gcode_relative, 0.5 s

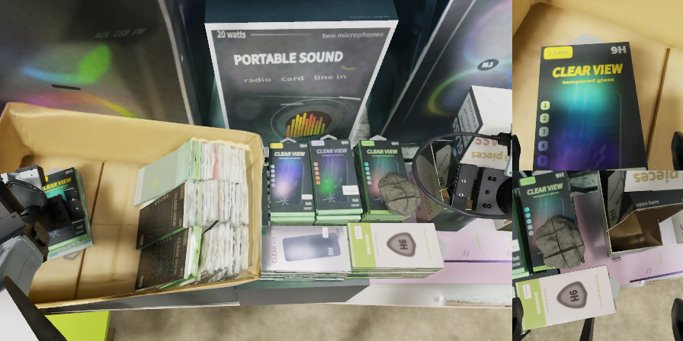R 272 -357 998, 47 -12 -87, -25 -97 0, 98. L 376 446 808, 67 21 -71, 29 -96 -1, 97. Camera 48 23 1537, 47 -3 -88, -5 -100 0

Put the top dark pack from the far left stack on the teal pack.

T1 G91 G1 X0.0 Y0.0 Z0.0 A0.1 B0.0 C-0.1 S98.1
T2 G91 G1 X-7.7 Y-14.5 Z90.0 A0.4 B-0.3 C0.8 S98.2
